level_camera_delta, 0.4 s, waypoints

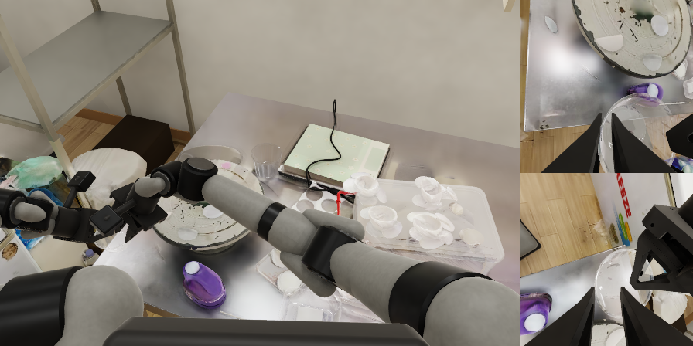R -297 675 520, -53 84 -14, -73 -37 57, 26. L -350 708 552, 48 78 39, 86 -35 -36, 9. Camera 906, -2 70 71, 100 3 0

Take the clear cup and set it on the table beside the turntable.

R529457506500499498554 L501495503501500500491
